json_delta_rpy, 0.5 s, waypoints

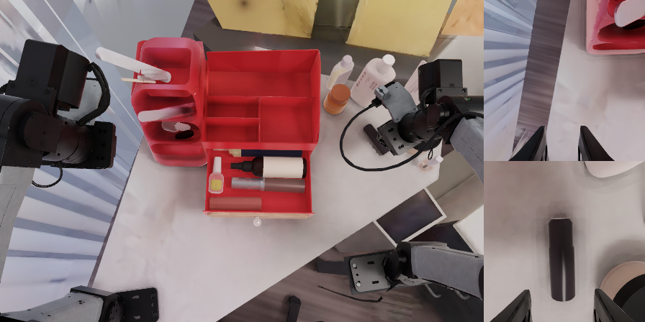R 283 -337 79, 24 3 -97, 40 -91 7, 43. L 267 233 255, 23 2 -97, -17 -98 -6, 24. Camera 57 23 798, 28 -4 -96, -14 -99 0

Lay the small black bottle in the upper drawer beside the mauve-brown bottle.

{"right": {"position": {"x": -2.5, "y": 1.0, "z": -4.7}, "rotation": {"roll": -0.7, "pitch": 0.7, "yaw": 1.3}}, "left": {"position": {"x": 12.7, "y": 65.3, "z": 27.5}, "rotation": {"roll": -4.5, "pitch": -7.3, "yaw": 3.5}}}
